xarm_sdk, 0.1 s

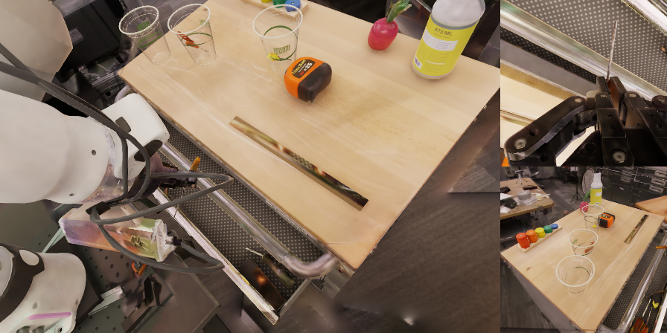R 323 -80 39, 31 15 -94, -56 83 -5, 9. Camera 320 -372 451, 20 46 -86, 71 -68 -20
arm.set_servo_cartesian([323.2, -80.5, 39.1, -176.8, 19.8, -145.1])
arm.set_gripper_position(84)

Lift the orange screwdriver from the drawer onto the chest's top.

arm.set_servo_cartesian([344.7, -68.6, 53.2, -179.0, 15.7, -160.8])
arm.set_gripper_position(4)
